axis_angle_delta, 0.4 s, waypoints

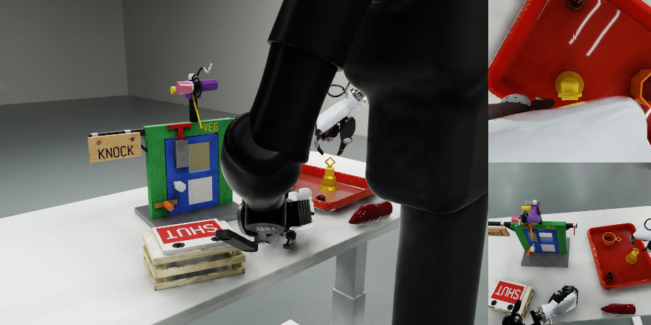R 440 -298 102, -10 14 -99, 80 60 0, 37, tips -29 102 192, -36 168 215, -42 112 160, -63 117 152, -84 123 145. L 312 17 13, 76 -12 -64, -16 -99 0, 13, tips 23 124 188, 24 175 198, 32 129 148, 54 134 141, 75 138 136. Camera -334 658 391, 74 -62 -25, -64 -77 0

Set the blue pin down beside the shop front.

right position: 0.0 0.0 0.0; rotation: -0.93 -0.19 -0.32 0.1; gripper: 4.2; thumb: 0.0 0.0 0.0; index: 0.0 0.0 0.0
left position: -0.1 0.0 0.6; rotation: 0.70 0.71 -0.07 0.6; gripper: 0.0
